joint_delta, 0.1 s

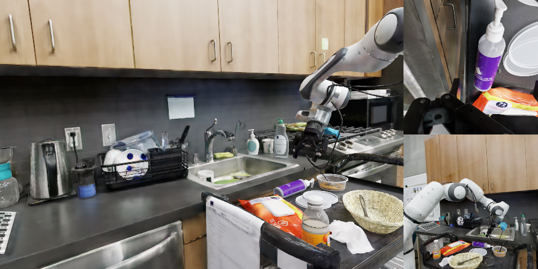R joints -29 41 11 -82 20 106 -127, 650 -132 129, -7 51 -86, -99 -14 -1, 88. Camera -117 631 382, 92 -38 -12, -39 -92 -6

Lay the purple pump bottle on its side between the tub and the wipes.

R504496496500497493503501
